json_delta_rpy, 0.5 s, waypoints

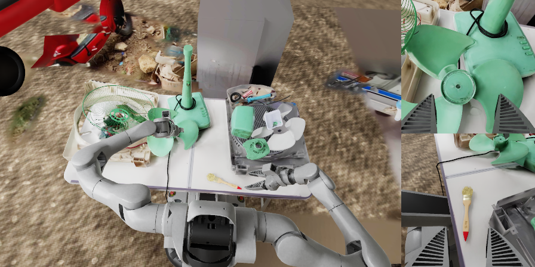R 316 -199 125, 17 63 -76, 96 -27 0, 68. L 587 227 111, 50 -1 -86, 15 -98 9, 108. Camera -179 27 1293, 54 3 -84, 8 -100 2

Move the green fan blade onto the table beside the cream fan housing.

{"right": {"position": {"x": -0.5, "y": 0.4, "z": 0.2}, "rotation": {"roll": 0.2, "pitch": -0.3, "yaw": 0.0}, "grip": 0.58}, "left": {"position": {"x": 11.1, "y": 14.8, "z": 6.1}, "rotation": {"roll": -0.2, "pitch": -0.9, "yaw": 2.8}}}
